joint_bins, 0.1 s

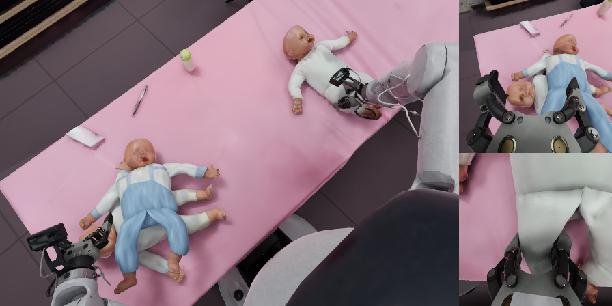R joints 22 -43 -115 -75 40 -28 -20, 320 -597 22, 39 5 -92, 10 -100 -1, 56. L joints 82 -85 -117 -117 61 -33 -70, 462 346 231, 80 -21 -57, -25 -97 1, 121. Camera 239 29 924, 20 -15 -97, -62 -79 0

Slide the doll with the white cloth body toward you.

128 128 128 128 128 128 128 37 128 128 128 128 128 128 128 255
